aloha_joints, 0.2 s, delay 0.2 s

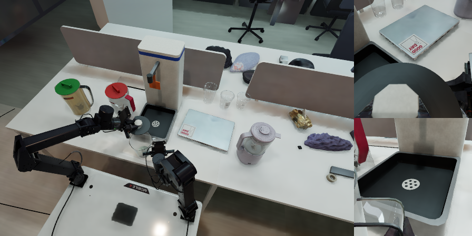R joints 52 101 19 75 28 7, 294 -46 98, 90 42 -14, 41 -91 -10, 7. L joints -36 67 54 -15 12 10, 294 51 238, 56 -67 -48, -77 -63 -2, 38. Camera -210 -290 1056, 58 15 -80, 27 -96 1
[-0.635, 1.172, 0.950, -0.259, 0.210, 0.171, 0.43, 0.905, 1.758, 0.332, 1.304, 0.488, 0.125, 0.08]

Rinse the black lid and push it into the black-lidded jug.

[-0.722, 1.132, 0.872, -0.285, 0.134, 0.113, 0.00, 0.905, 1.758, 0.332, 1.304, 0.488, 0.125, 0.00]
